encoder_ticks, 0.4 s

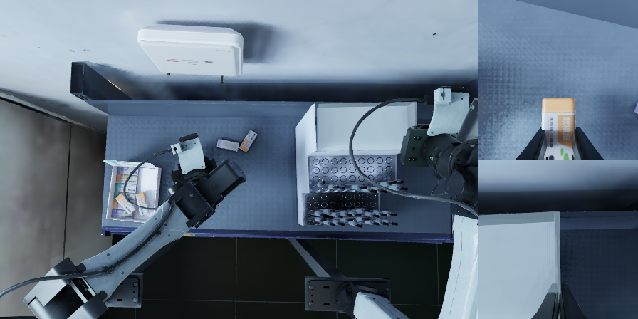R joints -11 91 94 -66 -5 -10, 372 -371 240, 47 0 -88, -1 -100 0, 3. L joints -49 112 73 -40 -33 -62, 326 76 46, 52 23 -82, 31 -95 -7, 19. Camera 266 -53 900, 8 2 -100, 1 -100 -2
1917,3081,3116,1302,1987,1935,3,1491,3321,2883,1596,1669,1340,19

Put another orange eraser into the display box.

1917,3081,3116,1302,1987,1935,0,1414,3064,2632,1540,1631,1180,0
